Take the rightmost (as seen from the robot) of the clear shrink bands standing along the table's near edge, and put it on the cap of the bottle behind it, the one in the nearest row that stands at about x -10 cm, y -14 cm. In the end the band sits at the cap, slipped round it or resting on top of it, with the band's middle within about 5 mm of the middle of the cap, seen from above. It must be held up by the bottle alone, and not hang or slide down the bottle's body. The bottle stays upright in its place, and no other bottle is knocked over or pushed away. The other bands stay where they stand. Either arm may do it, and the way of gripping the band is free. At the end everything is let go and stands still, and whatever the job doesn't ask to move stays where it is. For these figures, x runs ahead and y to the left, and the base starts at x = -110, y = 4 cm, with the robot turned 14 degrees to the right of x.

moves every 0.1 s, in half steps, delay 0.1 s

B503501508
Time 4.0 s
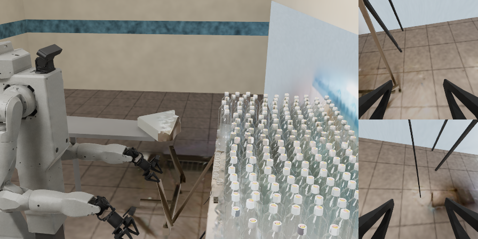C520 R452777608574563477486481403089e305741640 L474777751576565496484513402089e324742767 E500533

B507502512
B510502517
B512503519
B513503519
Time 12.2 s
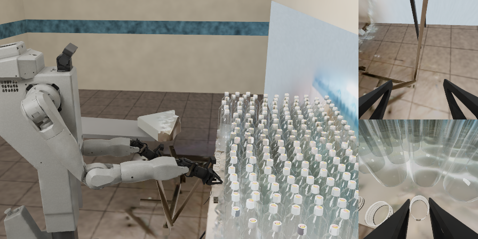C520 R556747687589545510511500401033e400725664 L478777793575565515509513401089e329742771 E500533

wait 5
R500490500
R500480500
R500454500500500498500
R500430500
R502406498501500494500
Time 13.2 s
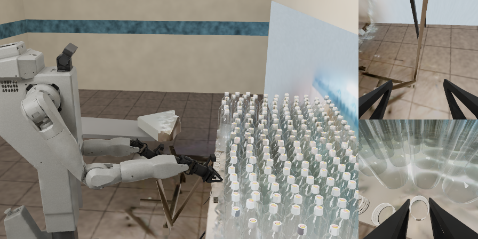C520 R556740687589545510511500401033e401724664 L478777793575565515509513401089e329742771 E500533

R504392500501500494500
R504384498501500494500
R506380497503502492500
R506380499503502492500
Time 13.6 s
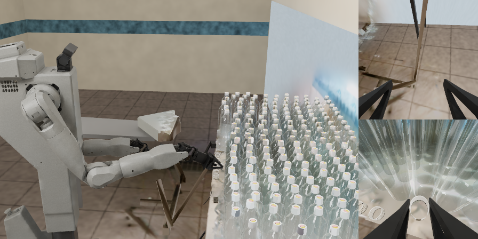C520 R556719687590542510511500401033e403723664 L478777793575565515509513401089e329742771 E500533

R504386500501500494500e530480487
R506384503501498494500e534476484
R508382499499498494500
R513382493501502494500
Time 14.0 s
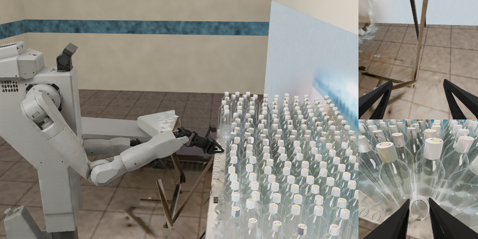C520 R557698688591540511512500401033e409718663 L478777793575565515509513401089e329742771 E500533

R514386498501502494500
R516404504
R515418506e537466492
R511444505e529474489
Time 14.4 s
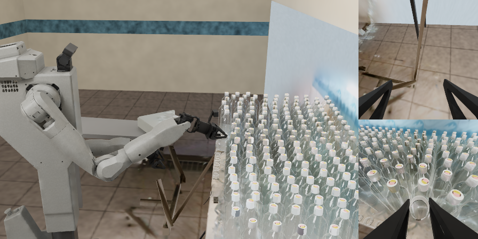C520 R560679687592537510510501401033e416712663 L478777793575565515509513401089e329742771 E500533

R510464503
R507486495
R502504496
R500506498
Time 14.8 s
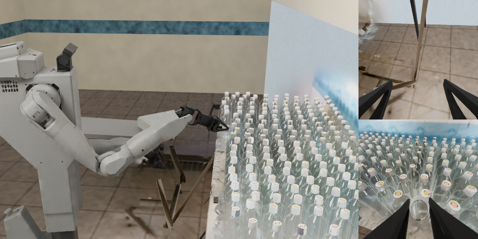C520 R561674688593536510511500401033e419709663 L478777793575565515509513401089e329742771 E500533

hold
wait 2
R508502499
R516502498
R532500498
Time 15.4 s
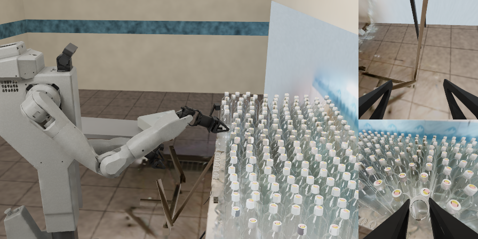C520 R562676687592538510511500401033e420708663 L478777793575565515509513401089e329742771 E500533

R542492499
R530488499
R524490499e518480484
R526496503e518482482
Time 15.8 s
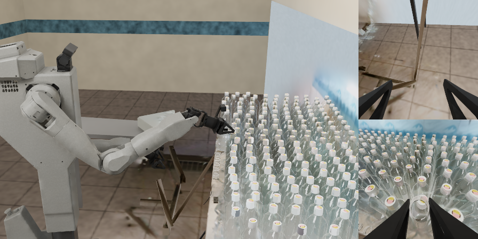C520 R569676688592537511512501401033e424704662 L478777793575565515509513401089e329742771 E500533

R523504494
R519500490
R517498496
R516498500
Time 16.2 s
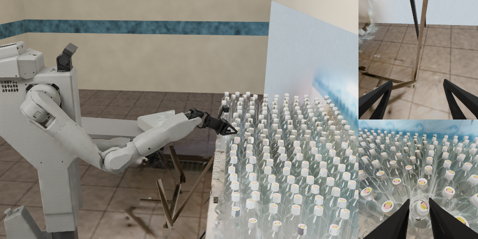C520 R572677686592538510511500401033e425702660 L478777793575565515509513401089e329742771 E500533

R510498499
R508500499
R508502499e506494485
R506502499e504496482
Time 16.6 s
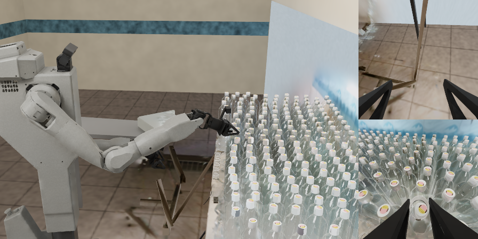C520 R574679687592538511511501401033e426701659 L478777793575565515509513401089e329742771 E500533

R505500492
R505498492
R502496498
R502496502
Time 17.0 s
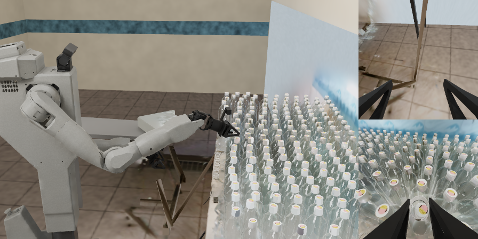C520 R574680686592538511511500401033e427701658 L478777793575565515509513401089e329742771 E500533

R502494500
R500494502
R500494502
R502494502
R502496502
R500496502
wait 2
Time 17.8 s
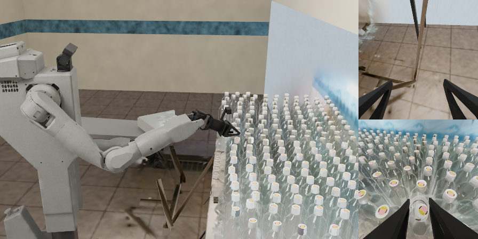C520 R575679686592537510511500401033e427701658 L478777793575565515509513401089e329742771 E500533

hold
R500504498
R502506496
R503506494
R501508494
R501506494
hold
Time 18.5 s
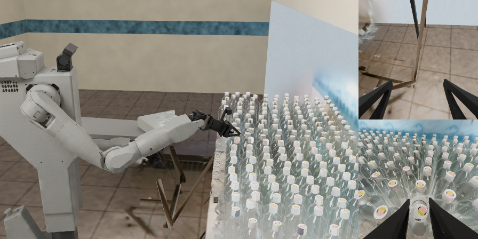C520 R575679685592537510511500401033e427701657 L478777793575565515509513401089e329742771 E500533

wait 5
R500504498
R500506498
R498512500
R498514498
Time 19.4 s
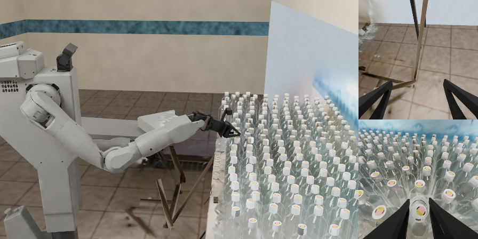C520 R575680685592537510511500401033e426701657 L478777793575565515509513401089e329742771 E500533

R500516500
R500514500
R500512500e500502486
R500514500e498502484
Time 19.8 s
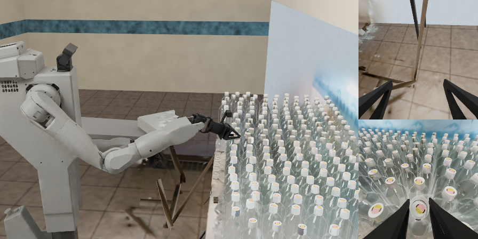C520 R575683685592537511511501401033e426702656 L478777793575565515509513401089e329742771 E500533

R501512494
R500512496
R500508500
R500504500
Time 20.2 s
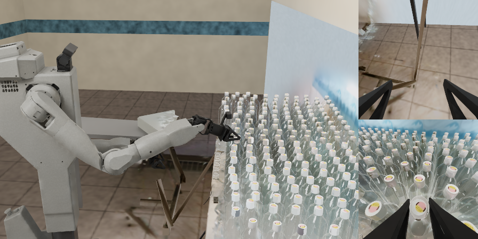C520 R575685685592537510511500401033e426702655 L478777793575565515509513401089e329742771 E500533

hold
hold
hold
R500498500500500500523
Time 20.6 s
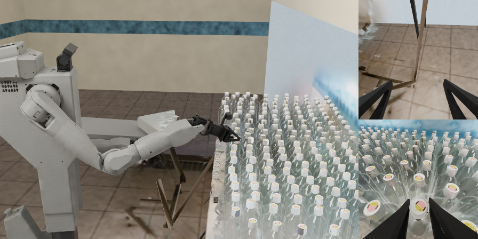C520 R575686684592537510511500401038e425702655 L478777793575565515509513401089e329742771 E500533

R500500500500500500523
R500500500500500500512
hold
hold
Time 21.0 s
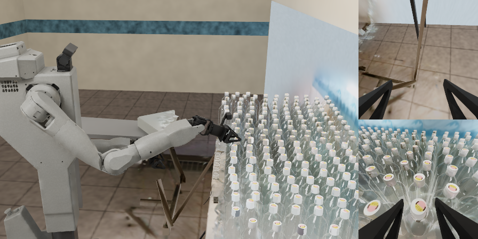C520 R575686684592537510511500401055e425703655 L478777793575565515509513401089e329742771 E500533

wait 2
R490498499
R480494498
R458484495
R447480492
R458486493
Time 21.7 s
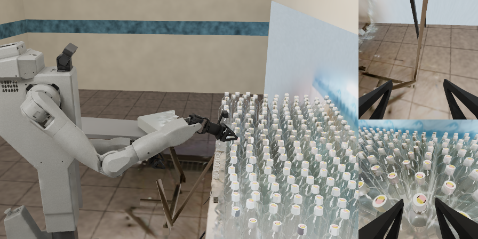C520 R568682684592537510511500401055e422706653 L478777793575565515509513401089e329742771 E500533

R458478493e483518476
R447464492e483518474
R455458489
R472470495
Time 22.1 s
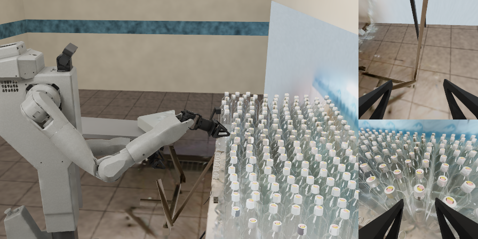C520 R559675682593536510511500401055e419709650 L478777793575565515509513401089e329742771 E500533

R488492499
R496504502e499502490
R498506502e499500490
hold
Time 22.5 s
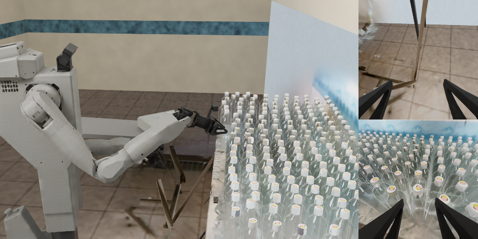C520 R558675683592537511511500401055e419710649 L478777793575565515509513401089e329742771 E500533

hold
hold
hold
hold
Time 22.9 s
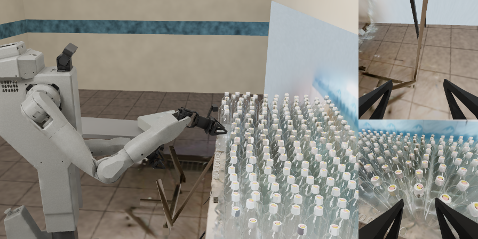C520 R558675683592537511511500401055e419710648 L478777793575565515509513401089e329742771 E500533

hold
hold
hold
hold
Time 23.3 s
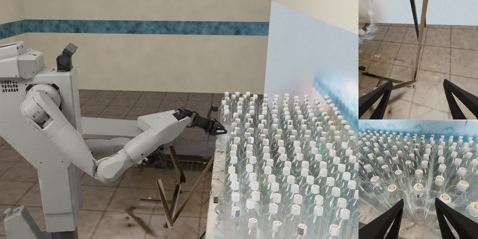C520 R558675683592537510511500401055e419710648 L478777793575565515509513401089e329742771 E500533

hold
hold
hold
hold
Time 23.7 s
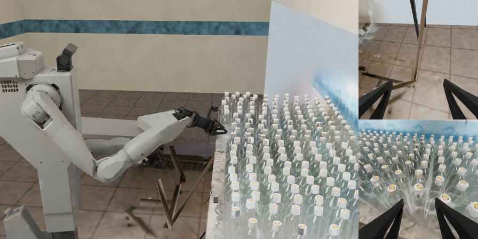C520 R558675683592537510511500401055e419710648 L478777793575565515509513401089e329742771 E500533

hold
hold
hold
hold
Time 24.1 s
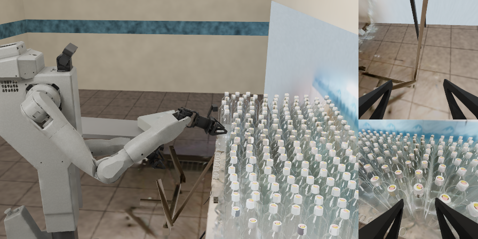C520 R558675683592537510511500401055e419710648 L478777793575565515509513401089e329742771 E500533

done
